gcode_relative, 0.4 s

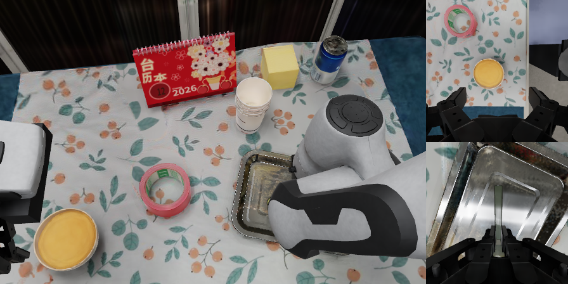R 403 -176 44, 0 0 -100, -99 -12 0, 8. L 327 242 308, -1 -1 -100, -100 3 1, 85. Camera 182 18 785, 43 -4 -90, -9 -100 0

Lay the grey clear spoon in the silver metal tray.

T1 G91 G1 X0.1 Y-0.1 Z-9.3 A0.0 B0.0 C0.0 S0.2
